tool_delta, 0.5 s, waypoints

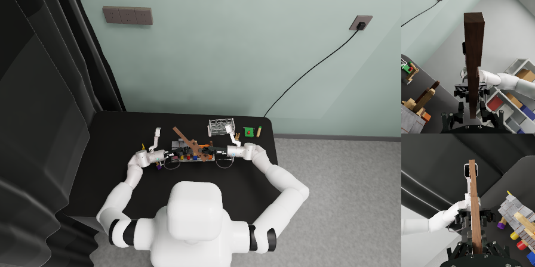R 31 1099 591, -100 0 4, 3 71 71, 14. L -28 1103 593, 97 -18 14, -3 -70 -71, 29. Camera 1309, 2 85 53, 100 -3 0

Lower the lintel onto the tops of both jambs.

R500500500500500500486 L499502517499500500499
